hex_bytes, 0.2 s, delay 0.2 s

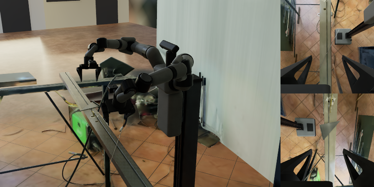R -303 593 1866, 1 95 -31, -92 -11 -37, 89. L -105 590 1316, -18 87 45, 93 0 37, 89. Base. Camera 1817, 0 34 94, 100 0 0

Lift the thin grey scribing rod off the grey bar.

8008008008008008000268008008008008008000218828037FE
